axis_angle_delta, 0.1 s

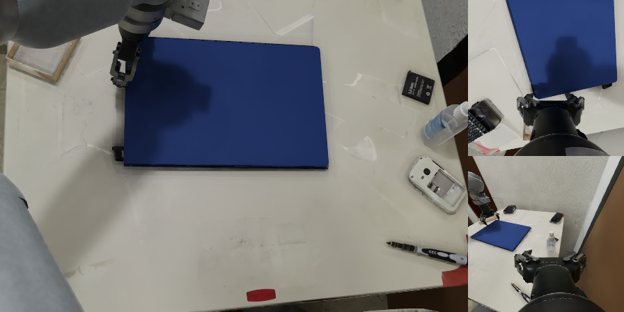R 301 -329 158, 78 25 -58, 29 -96 -2, 102. L 540 221 8, 6 12 -99, -96 26 -3, 95. Camera 99 195 858, 30 -16 -94, -7 -99 15

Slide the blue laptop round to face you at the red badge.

left position: -2.1 -0.2 -0.3; rotation: -0.11 0.71 0.70 2.0; gripper: 9.2
